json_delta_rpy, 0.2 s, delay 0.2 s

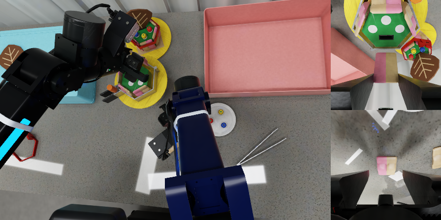R 329 -96 40, -30 37 -88, -78 -63 0, 59. L 520 -20 209, 42 -28 -86, 55 84 -1, 38. Camera 322 -210 726, 13 21 -97, 3 -98 -21

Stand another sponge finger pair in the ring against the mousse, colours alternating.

{"left": {"position": {"x": -0.1, "y": 0.3, "z": -2.9}, "grip": 0.00}}
